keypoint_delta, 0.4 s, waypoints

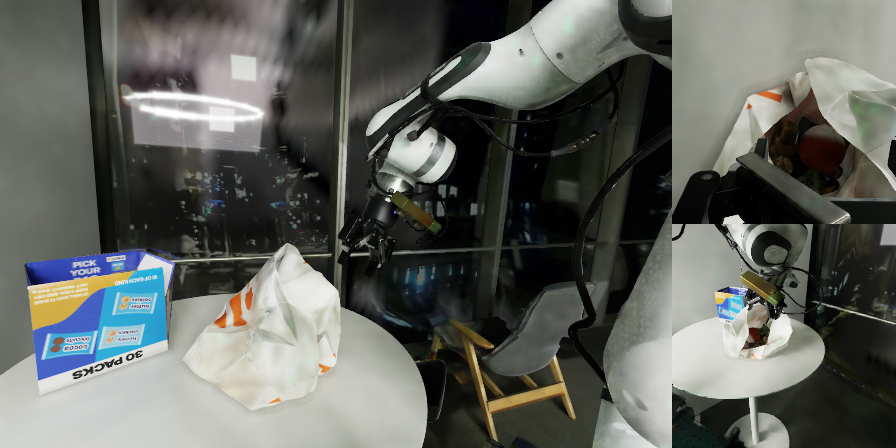R 51 206 680, -39 90 -22, -70 -44 -57, 87. Camera 452, 1 15 99, 100 -5 0

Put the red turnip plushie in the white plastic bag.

R509503491504501502504498489
